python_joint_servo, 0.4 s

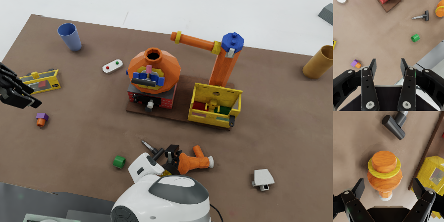R joints 22 1 43 -135 -49 125 4, 309 -13 68, 55 -24 -80, 84 16 52, 87. L joints -28 -48 20 -138 3 101 30, 348 382 301, 12 -23 -97, -64 -76 11, 50. Camera 140 4 763, 45 8 -89, 19 -98 1
right.servo_j([0.388, 0.018, 0.755, -2.364, -0.857, 2.174, 0.076])
right.gripper.move(0.087)
left.servo_j([-0.486, -0.840, 0.349, -2.409, 0.044, 1.767, 0.519])
left.gripper.move(0.050)

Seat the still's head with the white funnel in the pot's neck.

right.servo_j([0.373, 0.079, 0.734, -2.375, -0.921, 2.208, 0.134])
